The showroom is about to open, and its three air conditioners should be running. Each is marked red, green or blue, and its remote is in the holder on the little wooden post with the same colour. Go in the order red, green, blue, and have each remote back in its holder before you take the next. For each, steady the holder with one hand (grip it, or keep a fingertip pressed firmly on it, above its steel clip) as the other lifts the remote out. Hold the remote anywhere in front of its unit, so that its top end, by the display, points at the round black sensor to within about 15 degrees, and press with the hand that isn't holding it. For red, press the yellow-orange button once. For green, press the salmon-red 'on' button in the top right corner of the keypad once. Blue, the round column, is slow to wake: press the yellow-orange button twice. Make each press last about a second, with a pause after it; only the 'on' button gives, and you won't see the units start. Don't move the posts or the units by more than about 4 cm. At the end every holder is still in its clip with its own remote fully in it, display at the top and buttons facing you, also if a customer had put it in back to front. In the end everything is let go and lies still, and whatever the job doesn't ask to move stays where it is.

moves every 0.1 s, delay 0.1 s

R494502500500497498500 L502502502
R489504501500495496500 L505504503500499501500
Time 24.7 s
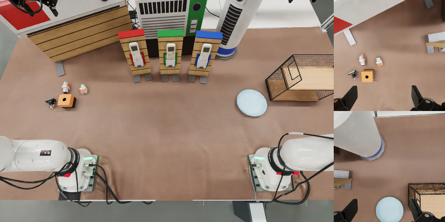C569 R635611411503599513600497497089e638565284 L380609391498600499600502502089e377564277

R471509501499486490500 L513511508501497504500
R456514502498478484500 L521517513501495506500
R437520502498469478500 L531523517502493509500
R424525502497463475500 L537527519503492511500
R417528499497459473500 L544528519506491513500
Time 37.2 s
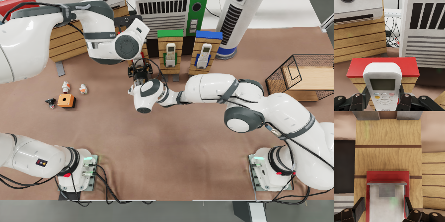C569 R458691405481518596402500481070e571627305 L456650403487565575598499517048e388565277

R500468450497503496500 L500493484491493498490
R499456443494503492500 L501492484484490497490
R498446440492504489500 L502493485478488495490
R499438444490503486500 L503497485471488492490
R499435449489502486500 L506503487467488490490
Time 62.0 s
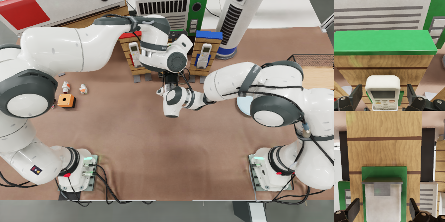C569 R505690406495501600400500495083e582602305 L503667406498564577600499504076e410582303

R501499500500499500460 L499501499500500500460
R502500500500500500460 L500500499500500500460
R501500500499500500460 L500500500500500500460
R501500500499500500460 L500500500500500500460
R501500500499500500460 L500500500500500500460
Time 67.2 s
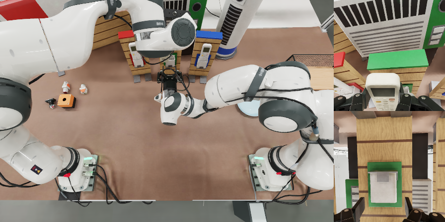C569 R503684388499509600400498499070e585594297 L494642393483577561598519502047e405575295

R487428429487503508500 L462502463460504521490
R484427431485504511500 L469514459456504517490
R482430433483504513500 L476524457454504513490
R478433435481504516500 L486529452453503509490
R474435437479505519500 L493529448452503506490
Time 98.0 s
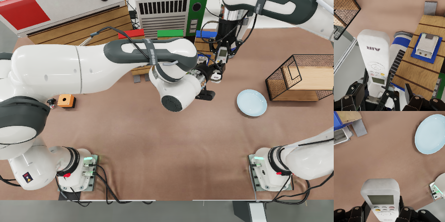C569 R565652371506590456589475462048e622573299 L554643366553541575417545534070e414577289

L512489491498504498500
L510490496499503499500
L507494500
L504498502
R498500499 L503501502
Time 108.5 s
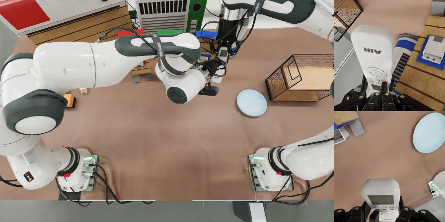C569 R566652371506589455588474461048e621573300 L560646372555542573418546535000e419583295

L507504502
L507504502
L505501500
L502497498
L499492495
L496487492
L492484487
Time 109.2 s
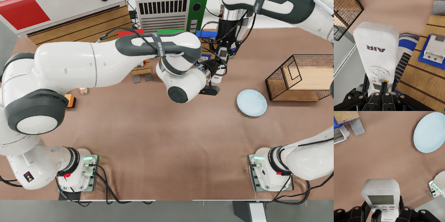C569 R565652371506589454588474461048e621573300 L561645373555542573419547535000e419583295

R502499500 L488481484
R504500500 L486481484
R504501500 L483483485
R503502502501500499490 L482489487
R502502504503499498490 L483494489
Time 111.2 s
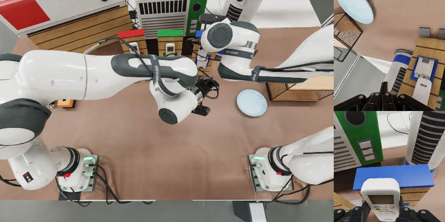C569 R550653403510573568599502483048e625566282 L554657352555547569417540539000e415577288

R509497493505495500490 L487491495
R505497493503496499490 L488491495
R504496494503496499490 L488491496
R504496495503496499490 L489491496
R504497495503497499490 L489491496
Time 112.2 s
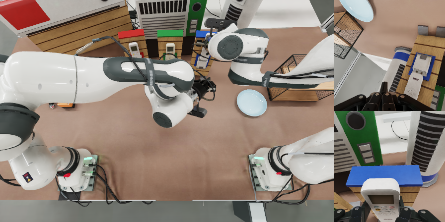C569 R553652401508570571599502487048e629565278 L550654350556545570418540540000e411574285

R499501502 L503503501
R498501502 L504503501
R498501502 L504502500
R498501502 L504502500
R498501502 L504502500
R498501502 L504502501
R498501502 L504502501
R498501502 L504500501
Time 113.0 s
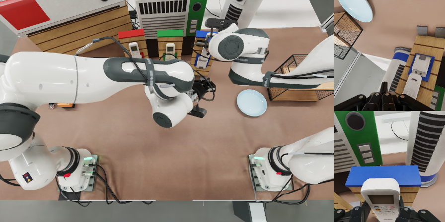C569 R553652401508569572599502487048e629565277 L550655351555545570417540540000e412574285

R498501502 L503499501
R498501502 L503498501
R498501502 L502499500
R498501502
R498501502
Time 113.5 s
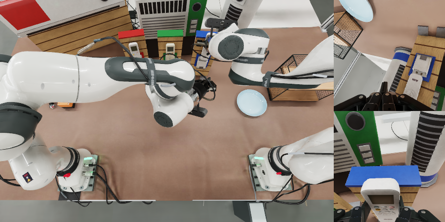C569 R553652401508569572599502487048e629565278 L551655351556545570418541539000e412575286

R498501501
R498501501
R499501501
hold
hold
hold
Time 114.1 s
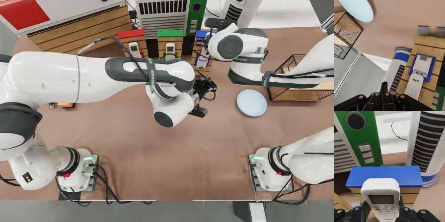C569 R552653402507570571599502487048e628565278 L551655351556545570418541539000e412575286

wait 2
R500500500
hold
R500501501
R499502502
R499503503
R499504504
R499505504
R500506504
R500506504
R500507504
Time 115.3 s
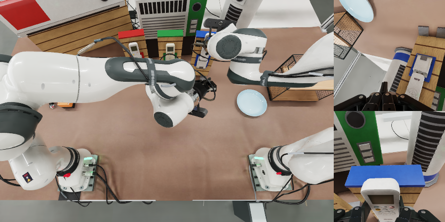C569 R552654402508570571599502487048e628565279 L551655351556545570418541540000e412575286

R500507503
R500507503
R499508502
R499508502
R500515502
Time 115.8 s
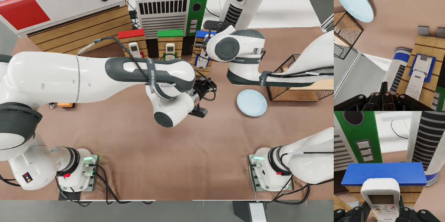C569 R552657403508570571599502487048e627566281 L551655351556545570418541540000e412575286

R500521502
R500529501
R501535500
R501534499
R501531498
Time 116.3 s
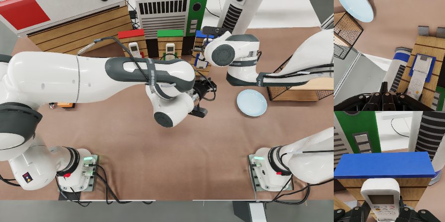C569 R552666404508569572599502487048e624567285 L551655351556545570418541540000e412575286

R502522498
R502515498
R502507498
R502503498
R502502498
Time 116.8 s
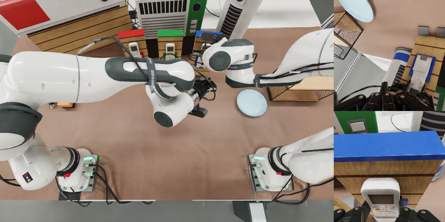C569 R552671404508570571599502487048e623568288 L551655351556545570418540540000e412575286

R502502498
R502502498
R502502498
R502502498
R502502498
R502502498
R502502498
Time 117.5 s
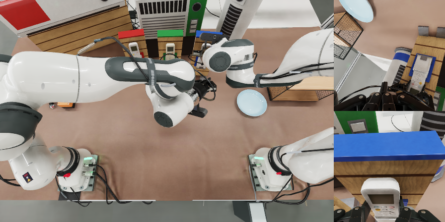C569 R552671404508569572599502487048e623568288 L551655351556545570418541540000e412575286

R502502498
R502502498
R502502498
R502502498499500501540 L499500500500500500540
R502502498499500501540 L499500500500500500540
R502501496499500501540 L500500500500500500540
R502500496499501501535 L500500500500500500540
R502493489499501500523 L500500500500500500540
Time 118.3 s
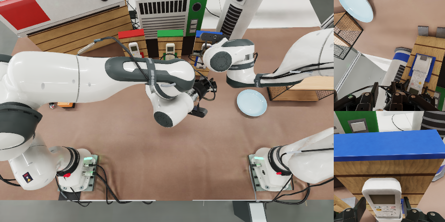C569 R552672404507570571599503487078e623568287 L551655351556545570418540540038e412575286

R501486483500501499511 L500500500500500500540
R500474472 L500500500500500500538
R500463460 L500500500500500500526
R502457453 L500500500500500500513
R505454450499501497500
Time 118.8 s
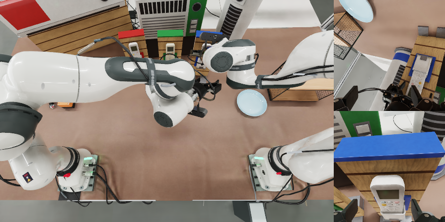C569 R549666398505569572599506487088e625566283 L551655351556545570418540540089e412575286

R508462455499501496500
R510471462499500496500
R510483473498500496500
R510492481498500496500
R509497486497501496500
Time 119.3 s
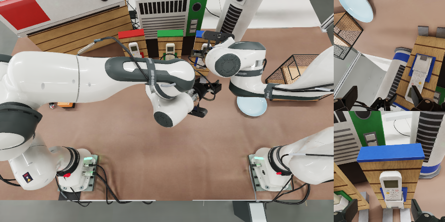C569 R549655389505568573599506488088e630564273 L551655351556545570418540540089e412575286

R507498488497501497500
R507498489497501497500
R506497489498500497500
R505496490498500497500
R504496492
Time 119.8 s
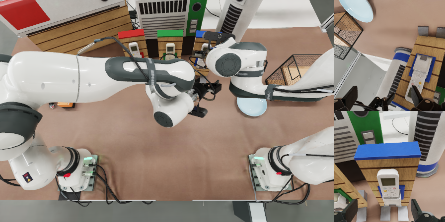C569 R550656388507570572599504487088e631564272 L551655351556545570418540540089e412575286

R503497494
R502499498
hold
R500501501
R499501502
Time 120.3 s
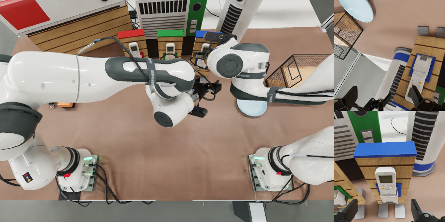C569 R551655386508570571599502487088e632563270 L551655351556545570418540540089e412575286

R499501502
R499501502
R499501502
R499501502
R499501502
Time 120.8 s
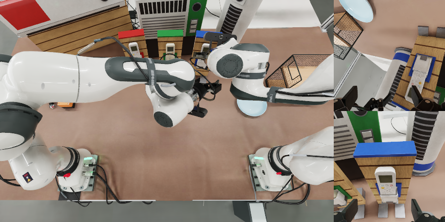C569 R551655386508570571599502487088e632563270 L551655351556545570418540540089e412575286

R499501502
R499501502
R499501502
R499501502
R499501502
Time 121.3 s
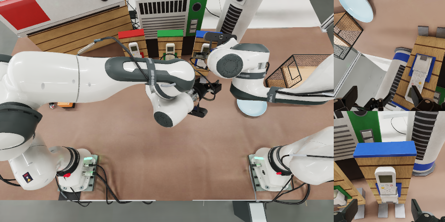C569 R551655386508570571599502487088e632563270 L551655351556545570418540540089e412575286

R499501502
R498501502
R498501502
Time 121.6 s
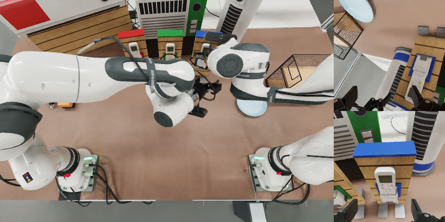C569 R551655386508570571599502487088e632563270 L551655351556545570418540540089e412575286

R498501502
R498501502
R498501502
done
